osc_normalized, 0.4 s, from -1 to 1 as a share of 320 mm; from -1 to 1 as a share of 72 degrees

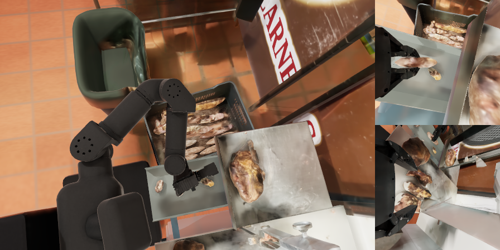R 266 -442 148, 76 30 -58, 37 -93 1, 108. L 325 91 -43, 19 7 -98, 26 -96 -1, 31. Camera 194 59 1148, 13 23 -96, 98 -18 9

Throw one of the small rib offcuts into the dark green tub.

[0.000, 0.000, 0.000, 0.000, 0.000, 0.000, -1.00, 0.119, 0.189, 0.203, -0.004, -0.045, -0.011, 1.00]
